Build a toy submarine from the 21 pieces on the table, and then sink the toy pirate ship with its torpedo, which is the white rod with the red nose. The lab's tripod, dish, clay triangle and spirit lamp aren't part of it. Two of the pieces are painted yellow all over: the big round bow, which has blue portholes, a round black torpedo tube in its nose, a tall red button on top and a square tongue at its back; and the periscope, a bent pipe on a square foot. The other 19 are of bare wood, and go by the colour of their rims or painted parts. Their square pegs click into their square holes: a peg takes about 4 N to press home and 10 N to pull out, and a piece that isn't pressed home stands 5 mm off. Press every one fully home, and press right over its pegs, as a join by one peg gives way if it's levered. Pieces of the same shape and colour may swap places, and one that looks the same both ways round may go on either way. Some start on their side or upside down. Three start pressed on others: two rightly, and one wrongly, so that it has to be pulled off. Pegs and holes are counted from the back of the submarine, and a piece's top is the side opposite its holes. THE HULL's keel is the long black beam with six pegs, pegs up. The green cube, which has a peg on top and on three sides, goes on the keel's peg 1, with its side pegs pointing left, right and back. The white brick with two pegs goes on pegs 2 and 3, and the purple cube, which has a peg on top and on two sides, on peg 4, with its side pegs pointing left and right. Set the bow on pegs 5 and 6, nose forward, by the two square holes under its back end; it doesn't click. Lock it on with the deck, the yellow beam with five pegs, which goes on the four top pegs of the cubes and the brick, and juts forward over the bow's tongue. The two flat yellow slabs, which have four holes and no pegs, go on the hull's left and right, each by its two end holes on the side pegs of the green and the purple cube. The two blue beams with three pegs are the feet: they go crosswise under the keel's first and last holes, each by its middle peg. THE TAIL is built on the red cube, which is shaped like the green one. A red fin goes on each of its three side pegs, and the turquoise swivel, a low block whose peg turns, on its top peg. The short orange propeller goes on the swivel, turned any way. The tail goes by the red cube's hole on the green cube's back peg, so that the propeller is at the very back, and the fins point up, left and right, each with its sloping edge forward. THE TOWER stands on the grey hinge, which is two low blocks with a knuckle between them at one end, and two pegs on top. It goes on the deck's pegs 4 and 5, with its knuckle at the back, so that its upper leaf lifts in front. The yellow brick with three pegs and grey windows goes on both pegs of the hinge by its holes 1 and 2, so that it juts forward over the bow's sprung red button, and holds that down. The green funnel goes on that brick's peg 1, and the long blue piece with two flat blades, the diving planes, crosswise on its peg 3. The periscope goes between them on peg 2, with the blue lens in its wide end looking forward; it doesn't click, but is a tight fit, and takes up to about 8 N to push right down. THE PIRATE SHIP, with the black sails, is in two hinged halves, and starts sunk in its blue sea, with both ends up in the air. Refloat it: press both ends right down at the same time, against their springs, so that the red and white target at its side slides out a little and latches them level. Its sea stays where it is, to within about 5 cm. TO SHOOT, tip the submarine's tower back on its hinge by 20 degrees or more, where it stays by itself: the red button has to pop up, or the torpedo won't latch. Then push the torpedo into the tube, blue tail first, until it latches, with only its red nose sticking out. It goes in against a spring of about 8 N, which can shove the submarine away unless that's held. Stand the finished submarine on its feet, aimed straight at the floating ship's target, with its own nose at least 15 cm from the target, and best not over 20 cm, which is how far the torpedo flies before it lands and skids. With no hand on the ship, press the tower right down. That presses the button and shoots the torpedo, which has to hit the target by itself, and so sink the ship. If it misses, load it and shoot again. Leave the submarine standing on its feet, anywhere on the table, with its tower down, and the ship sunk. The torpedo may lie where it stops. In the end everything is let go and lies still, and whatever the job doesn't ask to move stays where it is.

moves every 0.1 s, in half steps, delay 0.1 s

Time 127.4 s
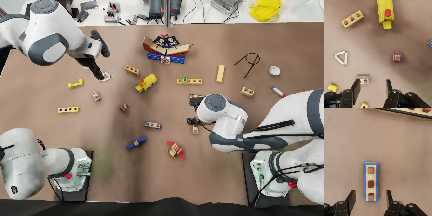C571 R539720298500600501600500498055e608569259 L417666350501600500553500416049e349566256

R493556507
R494552510
R492550512
R492546512
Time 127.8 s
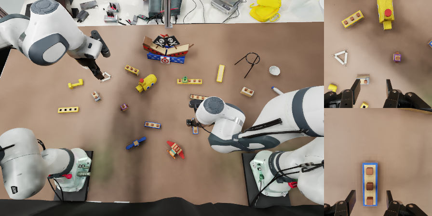C571 R539726297500600500600500499055e604570262 L417666350501600500553500416049e349566256

R491544513
R491536513
R489534514
R489534514
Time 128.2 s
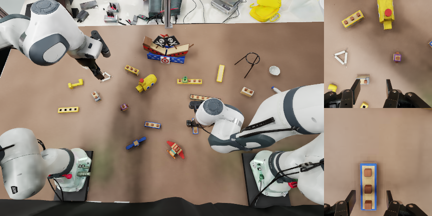C571 R539729297500600500600500499055e602572263 L417667350500600500554500416049e349566256

R489534514
R490536512
R490534512
R490530512
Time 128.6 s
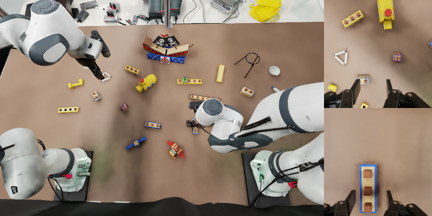C571 R539731297500600500600500499055e600573265 L417667350500600500554500416049e349566256

R489526514
R489524514
R490522512
R491520511
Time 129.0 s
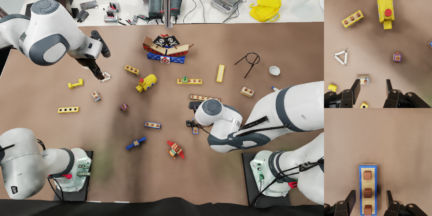C571 R539732298500600500600500498055e599574266 L417667350500600500554500416049e349566256

R493516507500500500460
R495510504500500500460
R497502501500500500460
R501496498500500500461
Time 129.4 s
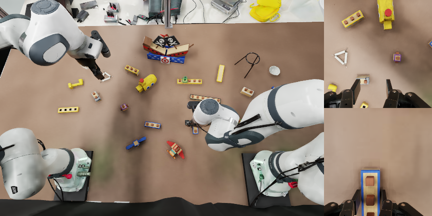C571 R538735299500600500600500498035e596575268 L417667350500600500554500416049e349566256

R502494497500500500468
R504494498500500500468
R504494498500500500468
R504494498
R504494498
R504494498
R504494498
R504494498
R504494498
R504494498
R504494498
R504496498
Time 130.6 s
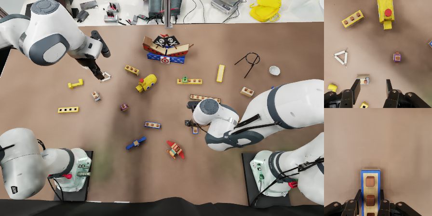C571 R537735299500600500600500498031e596575268 L417667350500600500554500416049e349566256

R504498498
hold
hold
hold
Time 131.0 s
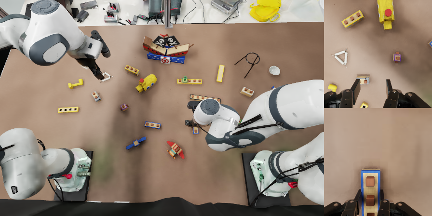C571 R538734299500600500600500498031e597575267 L417667350500600500554500416049e349566256

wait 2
R500478500
R500456500
R476424515499488502490
R452398534501478503490
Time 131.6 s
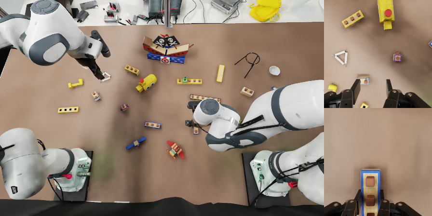C571 R538732298501600500600499499031e598574266 L417666351500600500554500416049e349566256

R415400559501450503490
R383412579498428503490
R369440587496412502490
R363468588494404501490
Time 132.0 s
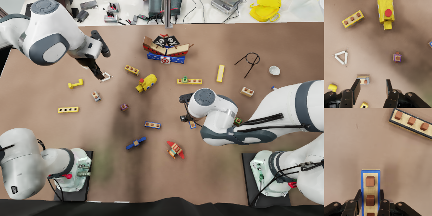C571 R528716306500600503597499524031e604571263 L417666351500600500554500416049e349566256

R362490585494402498490
R361506584494400498490
R359510588494400498490
R358508592494400498490
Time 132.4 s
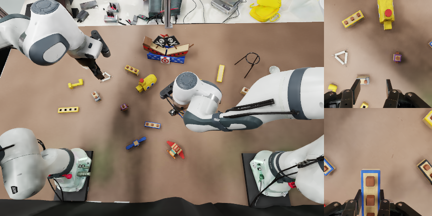C571 R511708316499600502574499568031e598575268 L417666351500600500554500416049e349566256

R361506591497408498490
R364504591496418500490
R375510581496434500490
R387516573496446500490
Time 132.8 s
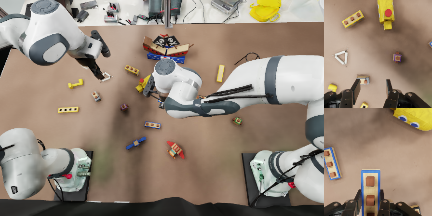C571 R496704326500600502540498592031e591582277 L417666351500600500554500416049e349566256

R414534557496464500490
R435550542496478500490
R458550528497488501490
R472542518497492501490
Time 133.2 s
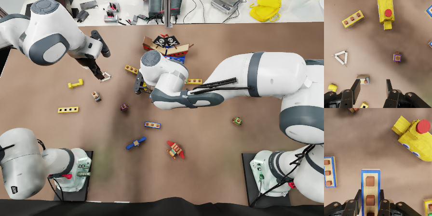C571 R484704334500600501521499598031e584591284 L417666351500600500554500416049e349566256

R479532510497494501490
R482524510497494501490
R483522508497494501490
R483522508497494501490
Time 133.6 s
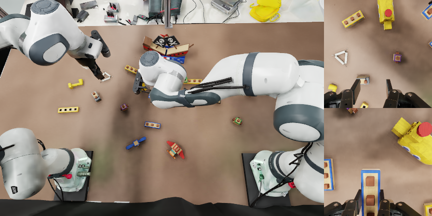C571 R483706335500600501520499598031e582594285 L417666351500600500554500416049e349566256

R486524507
R490520505
R492512505
R496504502
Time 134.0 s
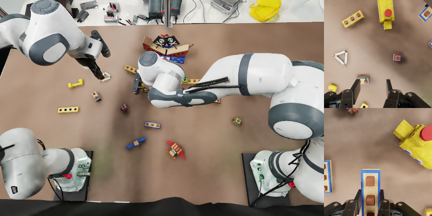C571 R481709336500600500518500598031e581596286 L417666351500600500554500416049e349566256

R500496500
R504492498
R504492498
R507494497
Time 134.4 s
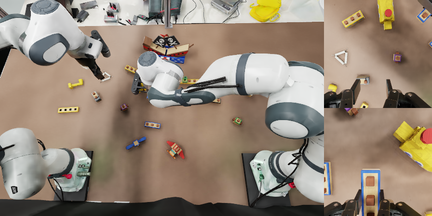C571 R480710336500600499518501598031e580598287 L417666351500600500554500416049e349566256

R508494498
R508496498
R508496498
R508496498
R507498497
R507498497
R505500496
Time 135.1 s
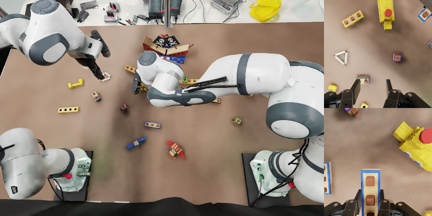C571 R480709336500600500518500598031e580597287 L417666351500600500554500416049e349566256

R504502498
hold
hold
hold
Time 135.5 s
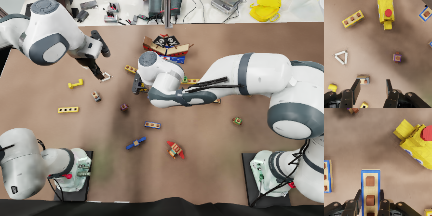C571 R481709336500600499517500598031e581597287 L417666351500600500554500416049e349566256

R496500502
R496500502
R495518508
R494536517
R493570526
R490602534
R488616530
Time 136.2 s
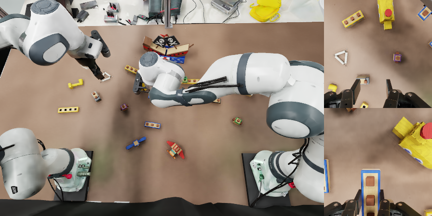C571 R482712337501600500518500598031e580598288 L417666351500600500554500416049e349566256

R484616525
R481594519
R478572517
R479542515
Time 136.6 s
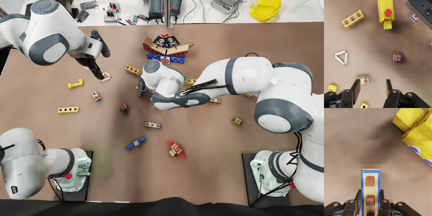C571 R483726339501600499518501598031e578604291 L417666351500600500554500416049e349566256

R479524515
R481512514
R481510514
R482512513
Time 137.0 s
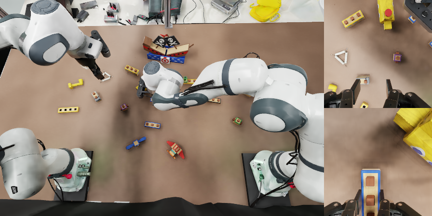C571 R482730339500600499518501598031e576607292 L417666351500600500554500416049e349566256

R485512512
R486514510
R488512507
R493510503
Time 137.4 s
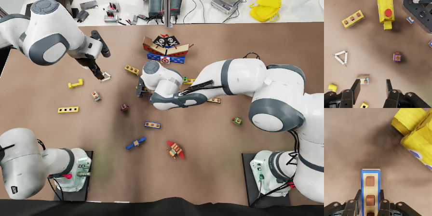C571 R481730340500600499518501598031e576608293 L417666351500600500554500416049e349566256

R497504501
hold
R502494501
R504494500
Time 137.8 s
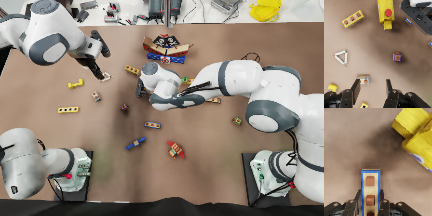C571 R480732341500600500518500598031e575610293 L417666351500600500554500416049e349566256

R506496499
R506496499
R505496496
R505496496
R505496496
R505496496
R505496496
R505496496
R505496496
R505498496
R505498496
R505500496
R504500498
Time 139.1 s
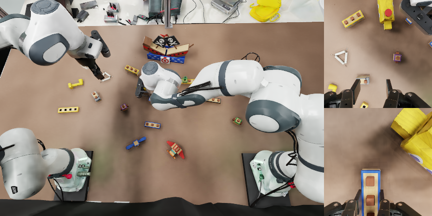C571 R480731341500600500518500598031e575609293 L417666351500600500554500416049e349566256

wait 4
R501504503
R502510501
R502514501
R500520500
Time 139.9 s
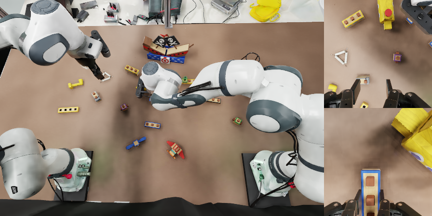C571 R481732340500600500518500598031e575609292 L417666351500600500554500416049e349566256

R497518501
R495518504
R492518505
R491518506
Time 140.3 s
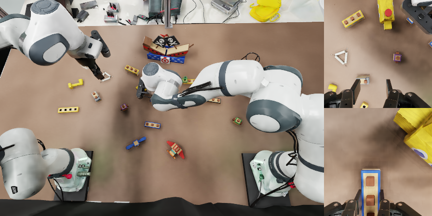C571 R482733340501600499517501598031e575609293 L417666351500600500554500416049e349566256

R491520506
R490522508
R490520508
R487520509
R487518509
R487518509
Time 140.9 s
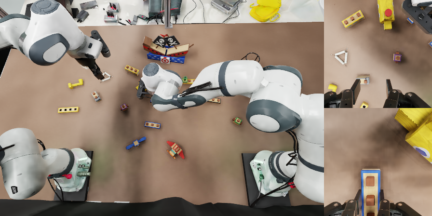C571 R482733339502600499517501598031e575609293 L417666351500600500554500416049e349566256

R487518509
R487516509
R487512509
R488506507
R491504506
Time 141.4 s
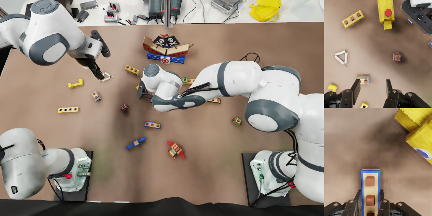C571 R482735340500600499517501598032e575610293 L417666351500600500554500416049e349566256

R492504505
R496504502
R497504501
R498504499
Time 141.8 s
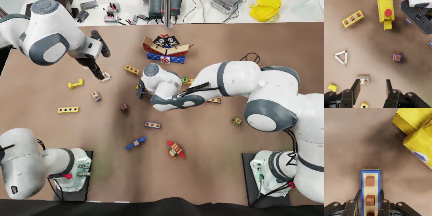C571 R481735341500600500517500598032e574611293 L417666351500600500554500416049e349566256

R499504497
R499504497
R499502497
R499500497
R499500497500498500518
R499500497500498500518
R499500497500498500518
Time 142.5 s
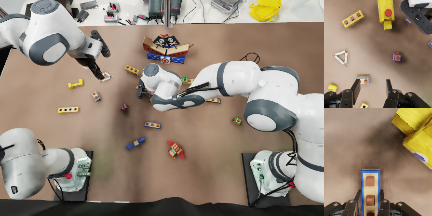C571 R481735341500600500517500598034e574611293 L417666351500600500554500416049e349566256

R499498497500500500512
R499494497
R499490497
R499492497
